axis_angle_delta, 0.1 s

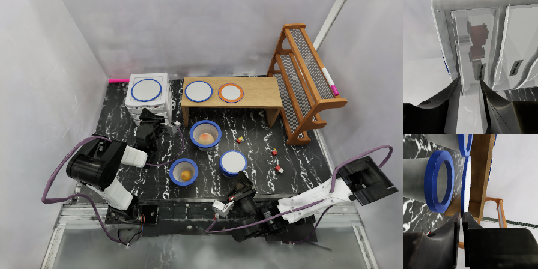R 115 -115 136, 89 41 -19, 17 8 98, 4. L 403 268 146, 99 3 -12, -12 -1 -99, 20. Camera -122 11 846, 51 2 -86, 0 -100 -2

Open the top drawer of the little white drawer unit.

right position: 0.3 0.5 -1.0; rotation: 0.73 0.65 0.21 1.6; gripper: 0.0
left position: 0.3 0.1 0.2; rotation: -0.68 -0.73 -0.01 0.6; gripper: 1.7
